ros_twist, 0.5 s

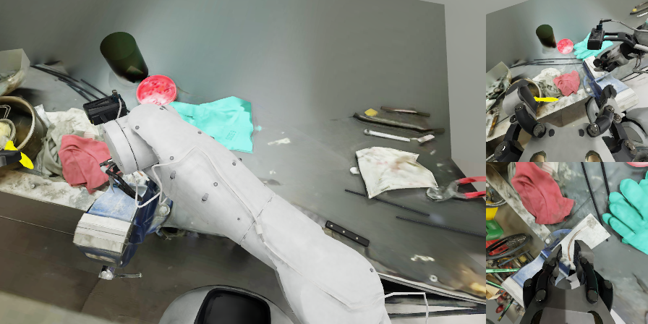R 406 290 109, 10 45 -89, 72 -65 -25, 22. L 356 449 278, 77 -30 -56, -37 -93 -1, 120. Camera 236 4 719, 35 9 -93, 24 -97 0

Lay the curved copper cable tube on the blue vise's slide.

right_twist: {linear: {x: 0.000, y: 0.001, z: -0.009}, angular: {x: 0.00, y: 0.00, z: 0.00}}
right_gripper: {position: 0.018}
left_twist: {linear: {x: 0.000, y: 0.000, z: 0.000}, angular: {x: 0.00, y: 0.00, z: 0.00}}
left_gripper: {position: 0.120}
